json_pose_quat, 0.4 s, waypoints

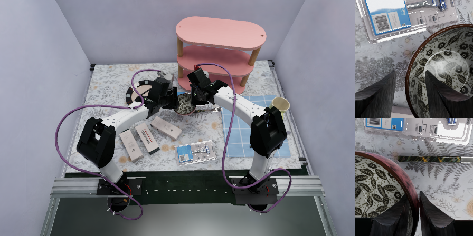R 372 -49 132, 56 17 -81, 8 -98 -15, 10. L 377 50 126, 66 -41 -63, -29 -91 29, 32. Camera -185 18 943, 50 2 -87, 0 -100 -2
{"right": {"position": [0.372, -0.049, 0.132], "rotation": [0.086, -0.952, -0.016, -0.294], "gripper": 0.010}, "left": {"position": [0.377, 0.050, 0.126], "rotation": [0.195, 0.898, -0.078, 0.386], "gripper": 0.032}}

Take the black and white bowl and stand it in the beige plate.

{"right": {"position": [0.371, -0.049, 0.133], "rotation": [0.085, -0.951, -0.018, -0.296], "gripper": 0.000}, "left": {"position": [0.377, 0.051, 0.119], "rotation": [0.195, 0.901, -0.071, 0.380], "gripper": 0.000}}
